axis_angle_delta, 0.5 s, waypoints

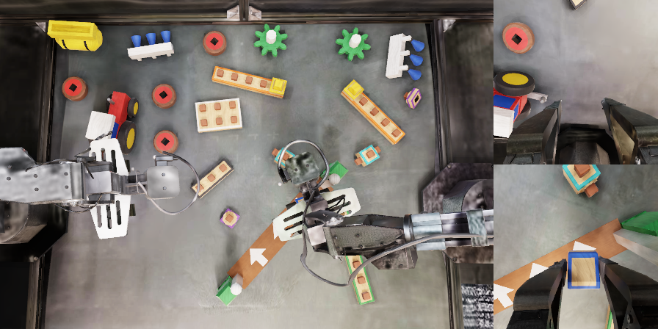R 15 -119 63, 24 8 -97, 36 -93 2, 31. L 35 211 144, 0 -2 -100, -99 -13 1, 45. Camera -6 -8 861, 12 1 -99, 0 -100 -1

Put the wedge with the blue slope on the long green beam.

right position: -2.3 -6.3 0.7; rotation: 0.18 0.00 -0.98 4.8; gripper: 0.0
left position: 0.0 0.1 -0.4; rotation: 0.98 0.20 -0.03 0.8; gripper: 4.6
